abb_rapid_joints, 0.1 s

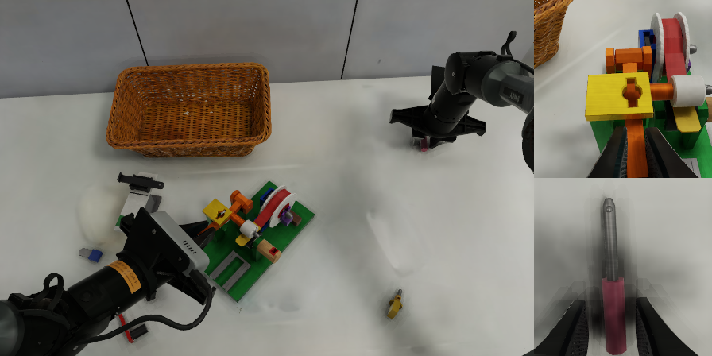R joints -2 127 -89 -2 45 13, 465 -334 17, 17 -5 -98, -27 -96 0, 25. L joints -31 89 -13 18 -44 -8, 256 86 120, 62 -63 -46, -72 -70 -1, 10. Camera -1 15 684, 52 -4 -85, -9 -100 0
T_ROB_R: MoveAbsJ [-1.7,127.5,-89.2,-2.1,45.3,13.1], vmax, fine, tool0;
T_ROB_R: g_MoveTo 25.3;
T_ROB_L: MoveAbsJ [-30.6,89.2,-12.7,18.2,-44.5,-7.6], vmax, fine, tool0;
T_ROB_L: g_MoveTo 9.8;

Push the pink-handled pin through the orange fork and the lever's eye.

T_ROB_R: MoveAbsJ [-1.9,127.6,-88.8,-2.0,44.1,13.0], vmax, fine, tool0;
T_ROB_R: g_MoveTo 24.5;
T_ROB_L: g_MoveTo 0.0;
